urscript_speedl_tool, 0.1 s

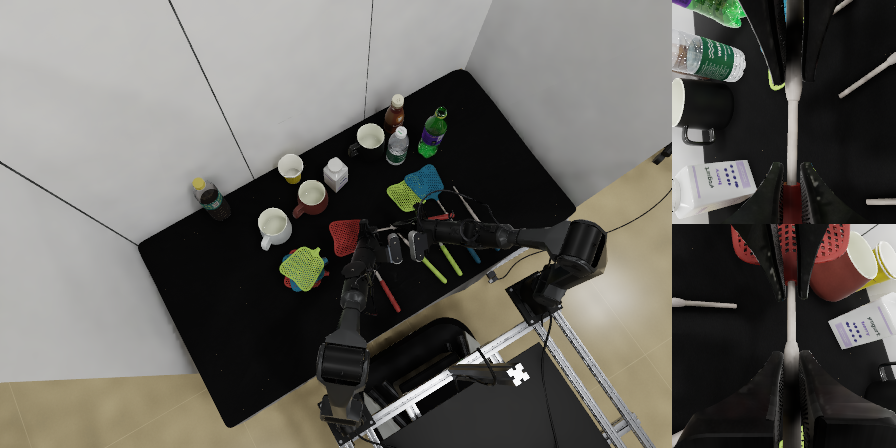R 153 1226 363, -78 57 26, -19 -61 77, 8. L 84 1235 353, 23 66 72, 20 69 -70, 9. Camera 1362, -1 96 29, 100 1 0

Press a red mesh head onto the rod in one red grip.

speedl(in_tool([-0.025, 0.000, -0.026, 0.00, 0.00, 0.00]), a=5) # right
rq_move(255) # right
speedl(in_tool([-0.036, 0.001, -0.012, 0.00, 0.00, 0.00]), a=5) # left
rq_move(255) # left
